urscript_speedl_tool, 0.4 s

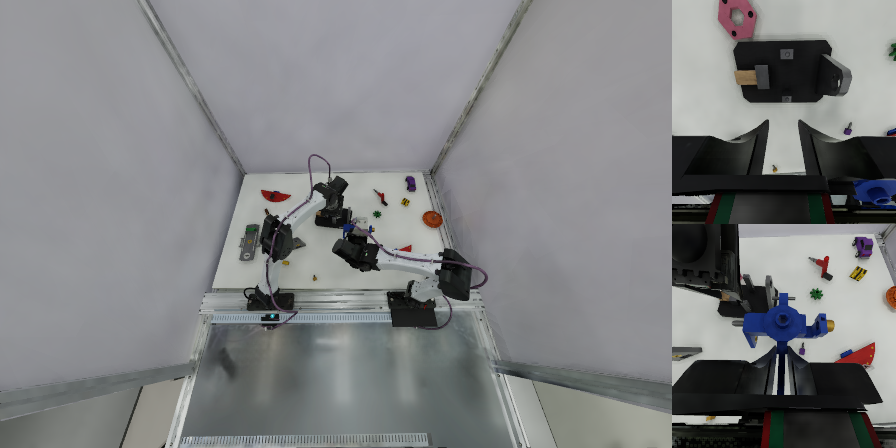R 72 814 388, 7 45 89, 100 0 -7, 16. L -36 851 525, 5 92 39, 99 1 -15, 44. Camera 970, -2 87 49, 100 2 0

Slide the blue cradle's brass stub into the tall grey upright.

speedl(in_tool([-0.002, 0.000, 0.001, 0.00, 0.00, -0.01]), a=5) # right
rq_move(255) # right
speedl(in_tool([-0.011, 0.003, 0.029, -0.01, -0.04, 0.01]), a=5) # left
rq_move(122) # left
